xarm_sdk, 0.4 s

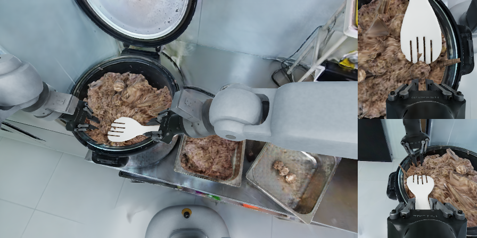R 386 140 341, 20 68 -71, 96 -28 0, 31. L 432 315 272, 10 -20 -97, -96 26 -15, 16. Camera 180 52 876, 40 -1 -91, -4 -100 0
right.set_servo_cartesian([386.5, 139.6, 341.4, 180.0, -44.7, 73.8])
right.set_gripper_position(256)
left.set_servo_cartesian([432.5, 314.6, 271.6, -171.4, -9.6, -106.4])
left.set_gripper_position(134)

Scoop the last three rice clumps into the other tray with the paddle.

right.set_servo_cartesian([386.4, 138.9, 341.1, 180.0, -44.7, 73.8])
right.set_gripper_position(0)
left.set_servo_cartesian([430.3, 305.7, 274.0, -171.4, -9.6, -106.5])
